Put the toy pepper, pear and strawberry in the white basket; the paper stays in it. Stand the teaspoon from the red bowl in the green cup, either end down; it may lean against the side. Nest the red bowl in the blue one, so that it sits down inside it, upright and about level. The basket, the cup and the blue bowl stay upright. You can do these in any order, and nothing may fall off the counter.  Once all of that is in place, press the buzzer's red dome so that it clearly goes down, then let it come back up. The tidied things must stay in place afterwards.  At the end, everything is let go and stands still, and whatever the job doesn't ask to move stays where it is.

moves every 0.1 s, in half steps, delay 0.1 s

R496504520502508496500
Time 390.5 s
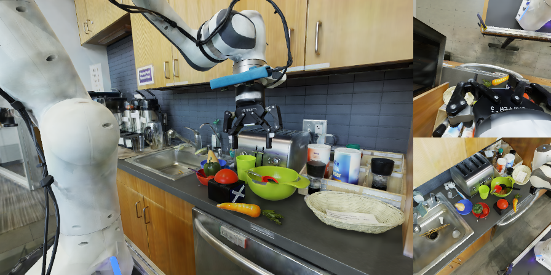C511 R527533373497597475419512557087e430429334

R493506542501514494500
R483514586503528486500
R478520622506540480500
R471528652508550477500
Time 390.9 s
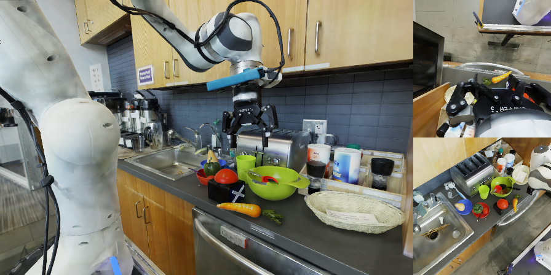C511 R526534379499597475424515564087e431429335

R469532667509558475500
R469532672511562474500
R474530676511564474500
R477528678513564475500
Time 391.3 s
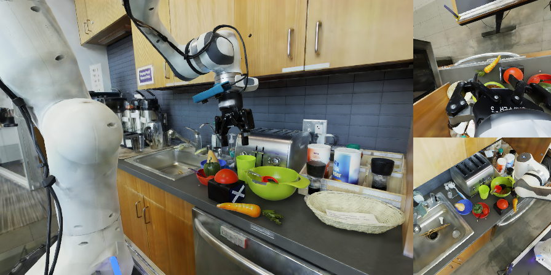C511 R520538403506598479447521582087e434428342

R478528681514564478500
R479528684518566480493
R479530684518566480493
R480530685519566481490
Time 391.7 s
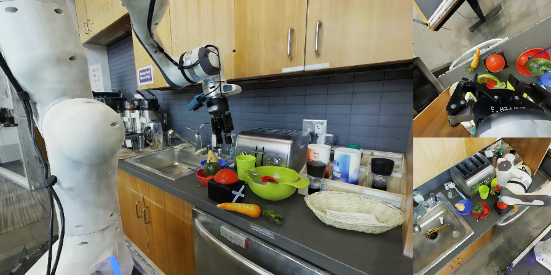C511 R515542428513598483478519596083e440428352

R483532684518564480500
R485532685518564480493
R484532687518564480500
R485534689520564479495
